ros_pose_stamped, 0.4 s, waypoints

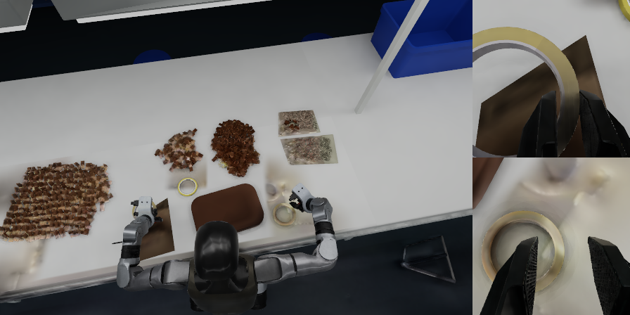R 289 -290 100, 46 40 -79, 64 -77 -1, 33. L 284 296 80, 63 -3 -78, -3 -100 1, 13. Camera -115 -48 1217, 49 -1 -87, -4 -100 -1
right_pose: {position: {x: 0.2894, y: -0.2903, z: 0.0995}, orientation: {x: -0.890, y: -0.322, z: -0.303, w: 0.115}}
right_gripper: {position: 0.0333}
left_pose: {position: {x: 0.2845, y: 0.2965, z: 0.0800}, orientation: {x: 0.943, y: -0.010, z: 0.334, w: 0.011}}
left_gripper: {position: 0.0133}

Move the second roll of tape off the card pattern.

right_pose: {position: {x: 0.2896, y: -0.2898, z: 0.0994}, orientation: {x: -0.890, y: -0.323, z: -0.301, w: 0.115}}
right_gripper: {position: 0.0339}
left_pose: {position: {x: 0.3626, y: 0.3527, z: 0.0441}, orientation: {x: 0.947, y: -0.007, z: 0.321, w: 0.003}}
left_gripper: {position: 0.0000}
